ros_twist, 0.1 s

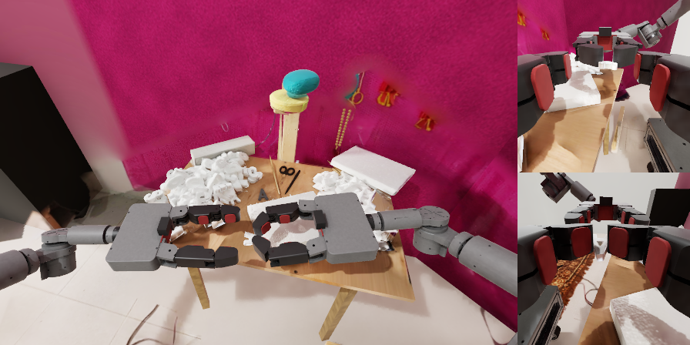R 510 9 130, -1 99 -14, 100 1 1, 3. L 514 58 129, 1 -100 -1, -100 -1 -4, 106. Base. Camera 133 -2 668, 76 -1 -65, -1 -100 0

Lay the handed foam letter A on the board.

right_twist: {linear: {x: 0.000, y: 0.000, z: 0.000}, angular: {x: 0.00, y: 0.00, z: 0.00}}
right_gripper: {position: 0.000}
left_twist: {linear: {x: 0.000, y: 0.000, z: 0.000}, angular: {x: 0.00, y: 0.00, z: 0.00}}
left_gripper: {position: 0.106}
cmd_vel: {linear: {x: 0.013, y: -0.039}, angular: {z: -0.09}}
